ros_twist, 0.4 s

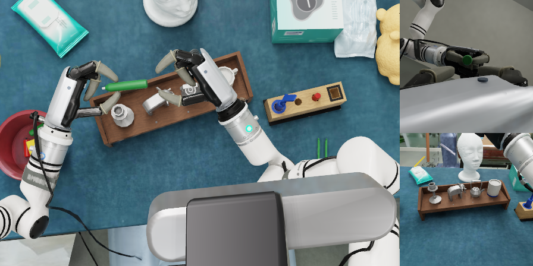R 427 28 358, -13 96 24, 90 1 44, 30, tips -6 72 131, -6 127 137, -13 89 82, -31 89 77, -50 95 73. L 424 103 364, -1 -100 5, 94 0 33, 15, tips -6 74 128, -5 114 134, 6 83 82, 24 84 76, 43 90 74. Camera 210 -16 1111, 15 -2 -99, -12 -99 0

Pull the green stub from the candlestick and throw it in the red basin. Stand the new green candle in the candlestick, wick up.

right_twist: {linear: {x: 0.024, y: -0.067, z: -0.082}, angular: {x: -0.54, y: 0.22, z: -0.20}}
right_gripper: {position: 0.052}
right_thumb: {thumb_x: 0.000, thumb_y: -0.016, thumb_z: 0.003}
right_index: {index_x: 0.000, index_y: 0.018, index_z: 0.004}
right_middle: {middle_x: 0.000, middle_y: 0.000, middle_z: 0.000}
right_ring: {ring_x: 0.000, ring_y: 0.000, ring_z: 0.000}
right_little: {little_x: 0.000, little_y: 0.000, little_z: 0.000}
left_twist: {linear: {x: 0.004, y: 0.013, z: -0.041}, angular: {x: 0.45, y: -0.16, z: -0.12}}
left_gripper: {position: 0.000}
left_thumb: {thumb_x: 0.000, thumb_y: 0.000, thumb_z: 0.000}
left_index: {index_x: 0.000, index_y: 0.000, index_z: 0.000}
left_middle: {middle_x: 0.000, middle_y: 0.000, middle_z: 0.000}
left_ring: {ring_x: 0.000, ring_y: 0.000, ring_z: 0.000}
left_little: {little_x: 0.000, little_y: 0.000, little_z: 0.000}
